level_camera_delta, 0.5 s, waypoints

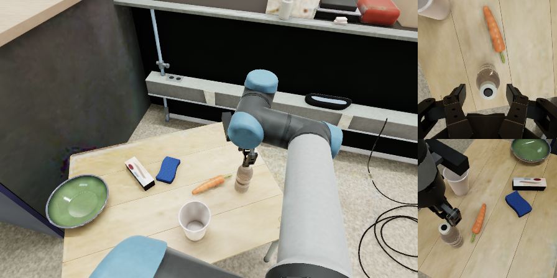R 131 603 457, -1 100 -1, -12 1 99, 58. Camera 825, 2 75 66, 100 -3 0

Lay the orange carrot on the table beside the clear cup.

R429624522501469500501
